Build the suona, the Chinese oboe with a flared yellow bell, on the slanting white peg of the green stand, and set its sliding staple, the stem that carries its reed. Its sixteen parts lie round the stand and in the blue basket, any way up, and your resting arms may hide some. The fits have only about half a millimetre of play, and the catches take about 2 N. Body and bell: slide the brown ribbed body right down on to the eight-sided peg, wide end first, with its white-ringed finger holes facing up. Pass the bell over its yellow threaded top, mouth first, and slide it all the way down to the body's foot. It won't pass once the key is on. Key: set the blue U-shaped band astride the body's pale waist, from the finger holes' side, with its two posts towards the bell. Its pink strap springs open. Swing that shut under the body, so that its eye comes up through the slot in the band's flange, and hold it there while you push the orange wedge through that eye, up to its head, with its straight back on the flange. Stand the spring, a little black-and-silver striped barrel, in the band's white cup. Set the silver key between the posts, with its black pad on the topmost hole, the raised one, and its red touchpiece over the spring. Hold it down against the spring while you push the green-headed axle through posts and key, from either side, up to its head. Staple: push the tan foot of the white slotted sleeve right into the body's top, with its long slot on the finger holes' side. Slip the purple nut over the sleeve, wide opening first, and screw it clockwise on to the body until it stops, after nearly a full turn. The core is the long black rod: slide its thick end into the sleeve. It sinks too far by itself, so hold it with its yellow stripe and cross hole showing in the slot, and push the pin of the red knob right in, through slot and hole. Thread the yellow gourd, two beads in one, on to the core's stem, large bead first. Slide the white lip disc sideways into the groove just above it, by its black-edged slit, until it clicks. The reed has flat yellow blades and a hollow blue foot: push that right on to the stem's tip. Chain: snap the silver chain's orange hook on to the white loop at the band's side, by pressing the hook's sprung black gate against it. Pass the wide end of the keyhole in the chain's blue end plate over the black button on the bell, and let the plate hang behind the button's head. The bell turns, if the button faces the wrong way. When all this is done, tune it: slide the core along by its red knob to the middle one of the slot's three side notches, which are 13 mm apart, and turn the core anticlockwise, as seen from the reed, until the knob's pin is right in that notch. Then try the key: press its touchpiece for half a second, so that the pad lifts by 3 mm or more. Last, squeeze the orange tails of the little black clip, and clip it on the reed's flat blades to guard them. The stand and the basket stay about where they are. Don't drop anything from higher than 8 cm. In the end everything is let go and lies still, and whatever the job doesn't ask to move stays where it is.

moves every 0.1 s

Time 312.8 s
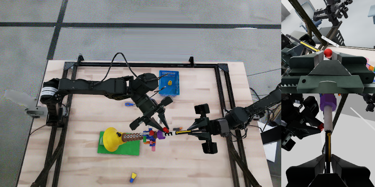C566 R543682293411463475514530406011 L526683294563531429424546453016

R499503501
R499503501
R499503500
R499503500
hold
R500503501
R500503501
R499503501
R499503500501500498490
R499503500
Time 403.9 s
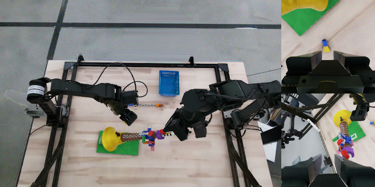C566 R521673293431567474534562571024 L481741325520598494429518568023

R490508505496502496500 L496494500503502495500
R491507506496502496500 L496494500504503495500
R491508505496503496500 L495493500504503495500
R490509506495503496500 L495493499503503495500
R490509506495503496500 L495493499503503494500
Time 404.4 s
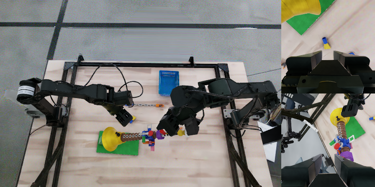C566 R515678296435571472542564564024 L479737325529596499434521573023

R490509506495503495500 L495493500503503494500
R491507505496502496500 L496494500503502495500
R492508504496502496500 L496495500503502496500
R492509505495503496500 L495494499503503495500
R491510506495503496500 L495493499503503495500
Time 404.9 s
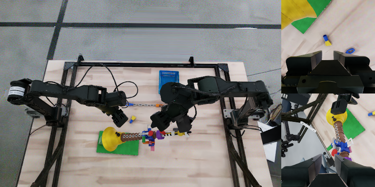C566 R511682299439573469550566557024 L476734325537593502440523577023

R491510507495503496500 L495493499503503494500
R491510506495503496500 L495493500504503494500
R493508505496503497500 L496494500503503496500
R493508504496503497500 L496494499503502496500
R492510506496503496500 L496494499503502495500
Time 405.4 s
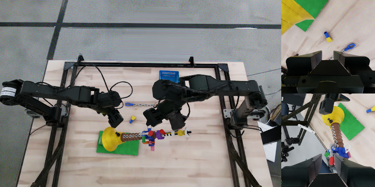C566 R507687302442574467556566549024 L474731324545589504446524581023

R491511506495503495500 L495494500503503494500
R492511507495504496500 L495493499503504494500
R492511506495504496500 L495492499503503494500
R494509504497503497500 L496494499503502496500
R494508505497503497500 L496494500503502496500
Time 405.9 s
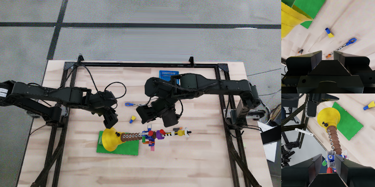C566 R503692305445576465564565541024 L472728324554584506452524584023

R494509505496503496500 L495493500503503495500
R493512506495503496500 L495492500503503494500
R493512506495504496500 L495492499504503494500
R493511506495504496500 L495493499504503494500
R495508505496503497500 L496495500503502496500
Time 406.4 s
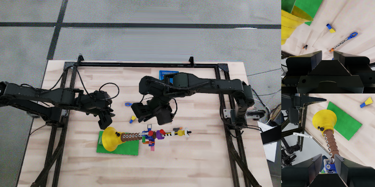C566 R500698308447576463570564532024 L470725323561579508459524588023

R495508505496503497500 L496494500502502496500
R494511506496504496500 L495493499503503495500
R493512506495504496500 L494493499503503494500
R494512507495504496500 L495492499503503494500
R494512506495504496500 L495492499503503494500
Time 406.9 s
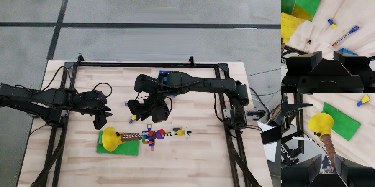C566 R498703311450577460575561523024 L467722323568573508465524590023

R496509504497503497500 L496495500503502496500
R496509504497503497500 L496495500503502496500
R495511505496503496500 L495494499503503495500
R495513506495504495500 L495493499503503494500
R495512507495504496500 L495493500504503495500
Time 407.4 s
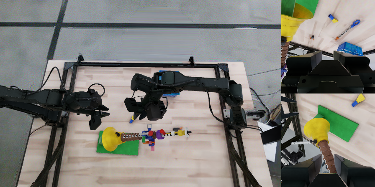C566 R495709314453577458581557513024 L465718323575566508472521593023

R495512506496505496500 L494493499504503495500
R496509504497503497500 L496494499502502496500
R497509504497503497500 L496495499502502496500
R496511505496504497500 L496494499503503495500
R496514506495504496500 L495494500504503495500
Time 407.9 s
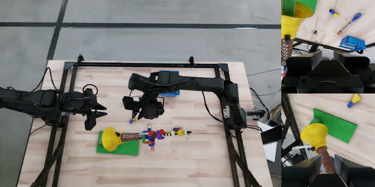C566 R494714316454577456585553505024 L463716322580560507477519595023

R496514506495504496500 L495494500504503495500
R497513506495504495500 L495494499503503495500
R498509504497504497500 L496496499502502496500
R497509504497503497500 L496495499502502496500
R497511505496504496500 L495493499503503495500
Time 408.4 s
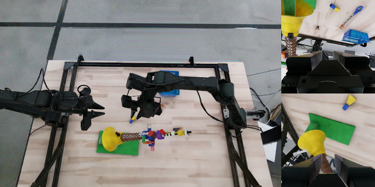C566 R492721318456577453588547495024 L460713322585552506483516597023

R497513506495504496500 L494492500504503494500
R498514506496504496500 L494492500504503494500
R497514506496504495500 L494492499503503494500
R498509504497503497500 L496494499502502496500
R498509504497503497500 L496495499502502496500
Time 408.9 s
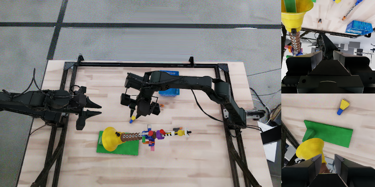C566 R491727321458577451591540486024 L458709322590544504489512599023

R499512505496504496500 L495493499503503495500
R498513506495505496500 L495492499504503494500
R498513506495505496500 L494492499504503494500
R498514506495504495500 L494493498503503494500
R499509504497503497500 L496495499502502496500
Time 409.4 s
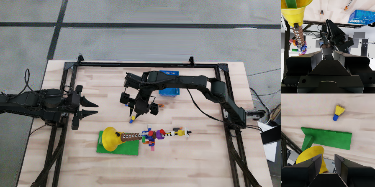C566 R490734324460576449592532477024 L455705321594534502495507600023

R499509503497503497500 L496494499502503496500
R499512504496504496500 L495493499503503495500
R500513506495505495500 L494492499504503494500
R499513507496505496500 L494492499504503494500
R499514506496504496500 L494492499503504494500
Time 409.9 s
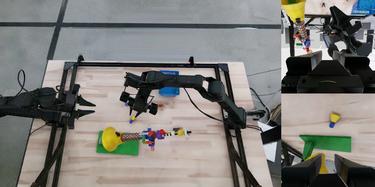C566 R490739327461575447591525468024 L452702321597525499501502600023

R500509503497502497500 L496495499502503496500
R500509504497503497500 L499498499
R500510504496504497500
R500512505496504496500
R500511505496504496500
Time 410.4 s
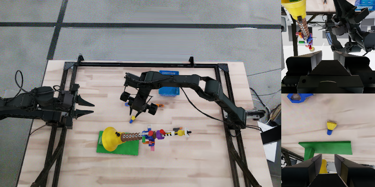C566 R490745328462574444591517461024 L452701320597522497503501600023

R500510504496503497500
R500509504497503497500
R500507503498502498500
R500506503498502498500
R500506503498502498500
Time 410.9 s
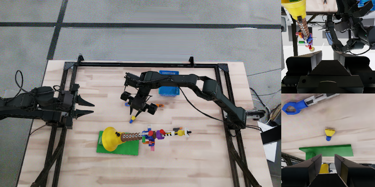C566 R491749330463573442590511457024 L452701320597522497503501600023

R500507503498502498500
R500506502498502498500
R501505502498502498500
R501504502498502498500
R500504502
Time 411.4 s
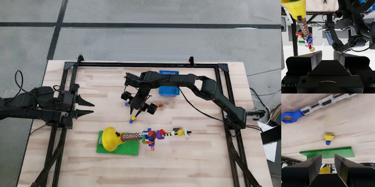C566 R491751331463572441588507454024 L452701320597522497503501600023

R500504501499501499500
R500504501499502499500
R500503502499502499500
R500503502498501499500
R501504502498501498500
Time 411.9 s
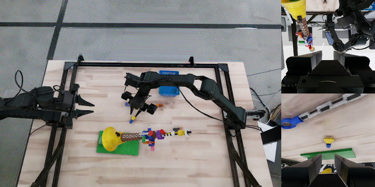C566 R491753332463572441587505452024 L452701320597522497503501600023

R500504502
R500504502499501499500
R500503502499502499500
R500503502
R500502501
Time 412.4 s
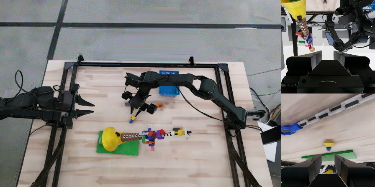C566 R491755333463571440586502449024 L452701320597522497503501600023

hold
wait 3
R497506494499501499500
R495510490
R495512488
R496509491499501500500
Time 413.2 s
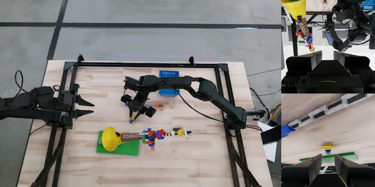C566 R489758329463571440586501449024 L452701320597522497503501600023

R497508493
R497507494
R498504497
R498503497
R498504497
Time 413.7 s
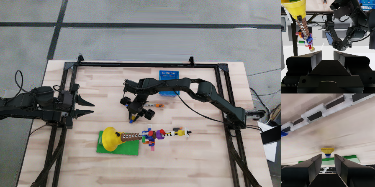C566 R488761327463571440586501448024 L452701320597522497503501600023

R498504497
R498503497
R498503497
R499503497
R499501498
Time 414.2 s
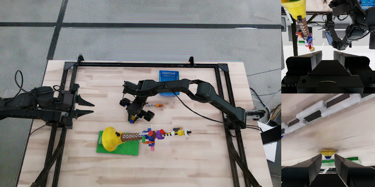C566 R488762326463571440586501448024 L452701320597522497503501600023

hold
hold
hold
R500501500500500499475
R500500500500500500475
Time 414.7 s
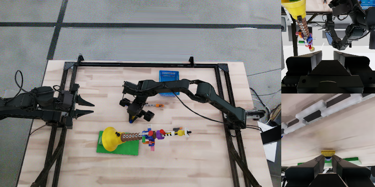C566 R487762326463571440586501448013 L452701320597522497503501600023

R500500500500500500487
R500501500500500500488
R500500500500500500488
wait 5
R500488500
R500477500
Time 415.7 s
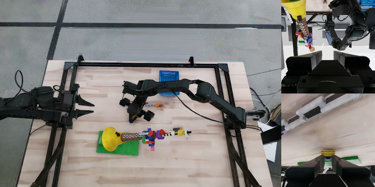C566 R488760326463571440586501448012 L452701320597522497503501600023

R500467497498504498490
R499463495496508495490
R500456492493511493490
R502450490492512492490
R505446488491514491490
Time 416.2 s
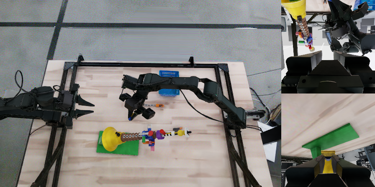C566 R488739322461570440575487435012 L452701320597522497503501600023

R507445487491514491490
R510445486491514491490
R512446487491514491490
R515447486490514490490
R517448486490514490490
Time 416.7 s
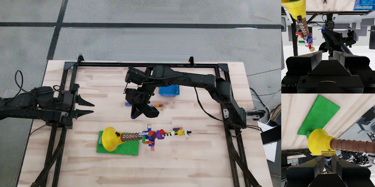C566 R493712315457567440553465423012 L452701320597522497503501600023

R520452486490513490490
R522454486489513491490
R524458486489513491490
R526461486489513490490
R527465486489512490490
